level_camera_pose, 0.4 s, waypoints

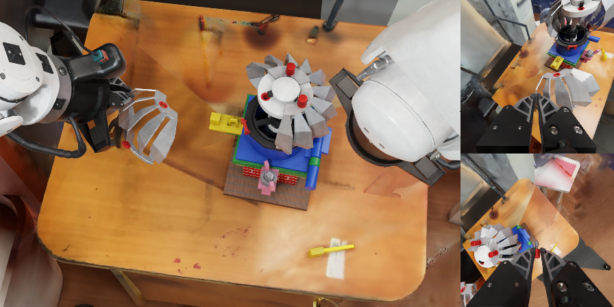R 156 679 299, 4 96 26, 67 17 -72, 10. L -137 734 392, 41 83 37, 38 21 -90, 1. Camera 924, 0 92 39, 100 0 0
R539670325504596526567517428010 L466683348541583537538521410001

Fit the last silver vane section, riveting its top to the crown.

R524657335473596505549518414000 L478677348572551548541525412000
